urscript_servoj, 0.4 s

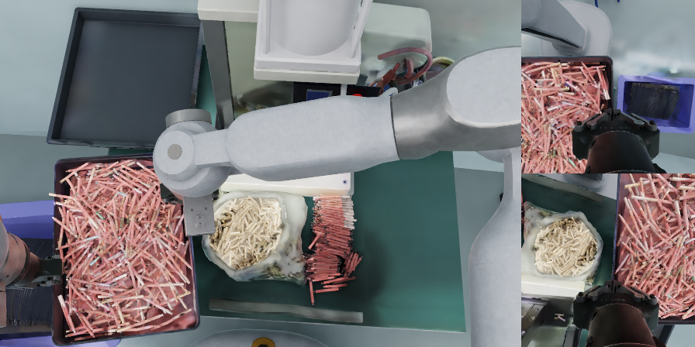R joints -154 -90 99 96 -10 4 -59, 357 158 126, 10 19 -98, -21 96 16, 4. L joints -19 18 77 -139 27 -42 71, 198 350 151, 0 -3 -100, -20 98 -3, 4. Camera 95 9 1009, 34 2 -94, 6 -100 0
servoj([-2.6826, -1.5704, 1.7220, 1.6744, -0.1666, 0.0690, -1.0234]) # right
rq_move(245) # right
servoj([-0.3317, 0.3193, 1.3370, -2.4325, 0.4754, -0.7287, 1.2390]) # left
rq_move(246) # left

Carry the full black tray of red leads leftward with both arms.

servoj([-2.7052, -1.5872, 1.7409, 1.6489, -0.1770, 0.0846, -1.0268]) # right
rq_move(255) # right
servoj([-0.2262, 0.3194, 1.2492, -2.4219, 0.4741, -0.7242, 1.2190]) # left
rq_move(255) # left
